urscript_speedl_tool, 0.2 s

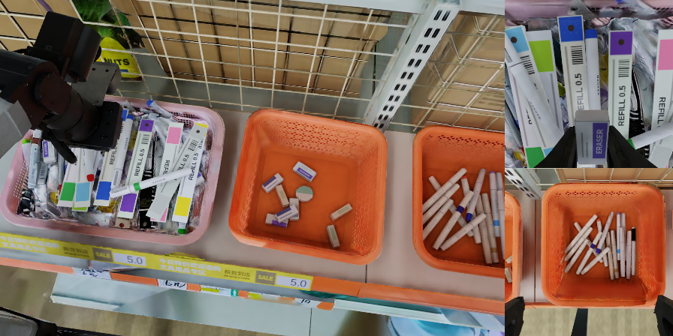R 365 505 172, 5 89 46, 99 1 -12, 90. L -233 633 309, 6 98 21, 99 -3 -14, 19. Camera 803, 0 93 37, 100 0 0

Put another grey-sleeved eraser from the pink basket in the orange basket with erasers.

speedl(in_tool([0.000, 0.000, 0.000, 0.00, 0.00, 0.00]), a=5) # right
rq_move(0) # right
speedl(in_tool([0.066, 0.130, 0.015, -0.06, 0.02, 0.25]), a=5) # left
rq_move(216) # left
